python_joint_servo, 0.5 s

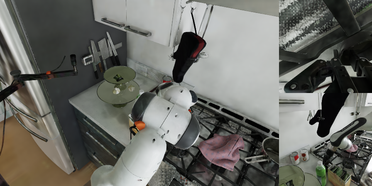R joints -17 28 36 -114 34 151 -73, 623 263 28, 13 57 -81, -85 48 20, 24. Camera -117 -214 892, 56 53 -63, 70 -72 2
arm.servo_j([-0.290, 0.490, 0.620, -1.994, 0.586, 2.634, -1.268])
arm.gripper.move(0.024)

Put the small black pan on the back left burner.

arm.servo_j([-0.262, 0.495, 0.600, -1.993, 0.560, 2.671, -1.245])
arm.gripper.move(0.000)
